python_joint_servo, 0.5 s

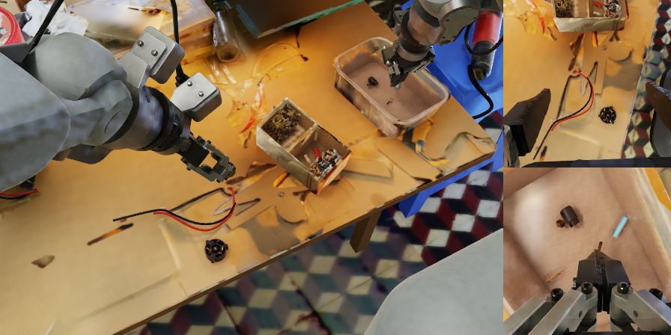R joints 12 35 -68 84 142 -27 54, 541 -339 42, 19 -8 -98, -35 -94 1, 4. L joints -70 -48 121 -114 -90 19 18, 430 91 225, 16 -44 -88, -94 -34 0, 79. Camera 29 231 845, 48 -25 -84, -45 -89 0
right.servo_j([0.207, 0.613, -1.195, 1.463, 2.474, -0.475, 0.949])
right.gripper.move(0.004)
left.servo_j([-1.218, -0.842, 2.109, -1.995, -1.566, 0.340, 0.316])
left.gripper.move(0.079)

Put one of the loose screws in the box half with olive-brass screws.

right.servo_j([0.277, 0.585, -1.167, 1.538, 2.546, -0.496, 1.044])
right.gripper.move(0.000)
left.gripper.move(0.080)
